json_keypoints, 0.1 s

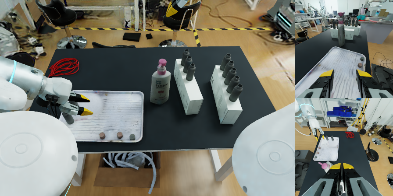R 825 -57 401, 0 58 -82, 100 1 0, 0. L 581 257 143, 25 -67 -70, -93 -36 2, 57. Camera 125 32 757, 63 -1 -78, -1 -100 1
{"right": {"points": [825.3, -126.2, 498.4, 814.9, -56.9, 400.5, 834.9, -56.7, 400.6]}, "left": {"points": [551.4, 336.9, 227.5, 545.1, 243.1, 143.5, 616.8, 270.9, 142.3]}}

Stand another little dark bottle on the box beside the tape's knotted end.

{"right": {"points": [825.1, -126.2, 498.3, 814.9, -56.8, 400.4, 834.9, -56.6, 400.5]}, "left": {"points": [553.7, 424.6, 220.1, 549.4, 332.2, 134.3, 621.4, 361.6, 134.2]}}
